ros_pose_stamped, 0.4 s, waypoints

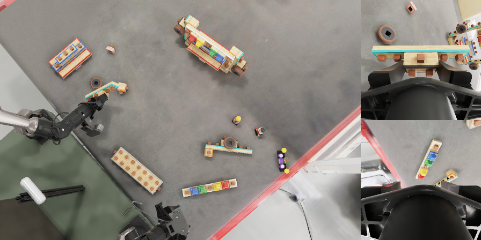R 197 -348 213, 55 -12 -83, 23 97 1, 71. L 258 189 130, 79 15 -60, 61 -38 70, 63. Camera 304 -226 1498, 10 10 -99, 74 -68 0
right_pose: {position: {x: 0.1969, y: -0.3478, z: 0.2132}, orientation: {x: 0.113, y: 0.949, z: -0.028, w: 0.294}}
right_gripper: {position: 0.0714}
left_pose: {position: {x: 0.2575, y: 0.1895, z: 0.1296}, orientation: {x: 0.725, y: 0.524, z: 0.406, w: 0.189}}
left_gripper: {position: 0.0632}

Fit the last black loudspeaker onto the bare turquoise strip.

right_pose: {position: {x: 0.1969, y: -0.3476, z: 0.2132}, orientation: {x: 0.114, y: 0.949, z: -0.027, w: 0.294}}
right_gripper: {position: 0.0719}
left_pose: {position: {x: 0.2277, y: 0.2105, z: 0.0877}, orientation: {x: 0.841, y: 0.314, z: 0.436, w: 0.066}}
left_gripper: {position: 0.0497}
